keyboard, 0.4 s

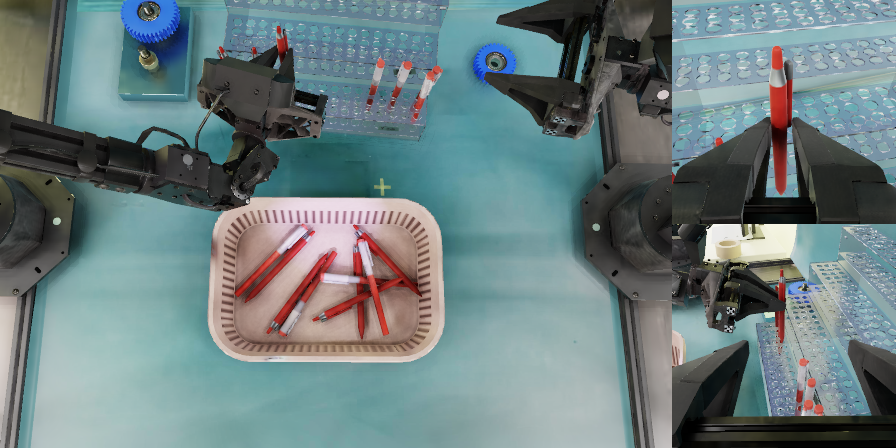R 189 524 306, -96 12 27, 27 -1 96, 63. L -55 631 357, 25 23 94, 96 1 -26, 11. Camera 793, 2 98 21, 100 -2 0

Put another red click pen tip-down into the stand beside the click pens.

L> f5 w2 x11
